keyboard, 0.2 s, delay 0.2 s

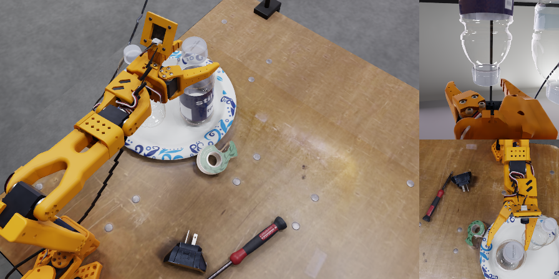R -30 385 347, 52 8 85, -86 0 52, 61. Camera 577, 1 89 46, 100 -1 0

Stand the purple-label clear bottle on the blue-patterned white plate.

> a5 r9 s9 i1 z12
